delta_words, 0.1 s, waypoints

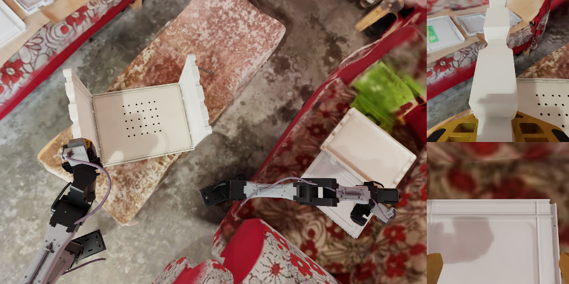R 904 1164 -79, 51 75 -43, -65 1 -76, 94. L -219 988 155, -19 38 91, 97 -6 23, 13. Camera 1249, 19 97 17, 98 -20 0

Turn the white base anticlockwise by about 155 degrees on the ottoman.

R right 2 up 4 tipaway 0 open 1 L left 17 up 5 near 1 tipaway 1 ccw 4 tipleft 3 close 13
